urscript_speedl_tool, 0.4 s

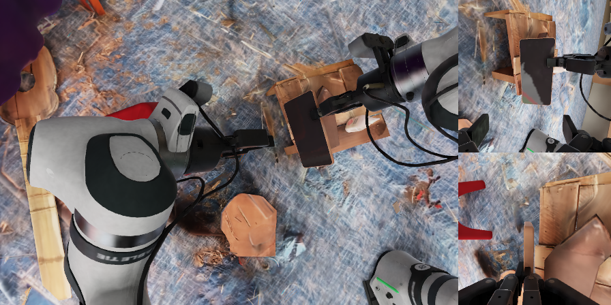R 280 560 138, -47 87 -16, 84 49 24, 6. L 123 504 54, 84 54 9, 52 -84 15, 89. Camera 772, 14 99 8, 99 -14 0

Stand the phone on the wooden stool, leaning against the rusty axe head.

speedl(in_tool([-0.003, 0.029, -0.011, -0.02, 0.03, 0.03]), a=5) # right
rq_move(255) # right
speedl(in_tool([0.000, 0.000, 0.000, 0.00, -0.01, -0.01]), a=5) # left
rq_move(0) # left
